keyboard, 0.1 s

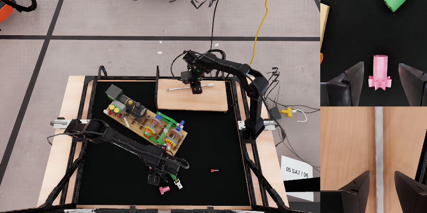R 169 962 574, -18 98 4, -13 -7 99, 27. L -18 988 125, 7 100 -2, -23 0 -97, 38. Camera 1043, -1 91 41, 100 1 0

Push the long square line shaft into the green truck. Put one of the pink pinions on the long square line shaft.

R> a1 f4 L> a2 f3
